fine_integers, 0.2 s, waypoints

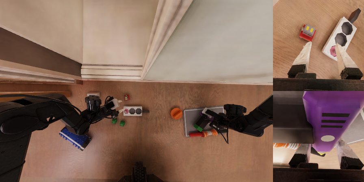R 135 -519 37, -22 -23 -95, 76 -65 -2, 44. L 247 103 83, 15 -70 -70, -84 -46 28, 45. Camera 357 7 605, -3 0 -100, -1 -100 0
13456,-51892,3714,27115,12622,-4540,4407,24734,10336,8340,21776,-11268,6487,4533

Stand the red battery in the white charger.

13462,-51890,3695,27117,12621,-4532,0,26072,9547,9403,23194,-9862,5706,4682
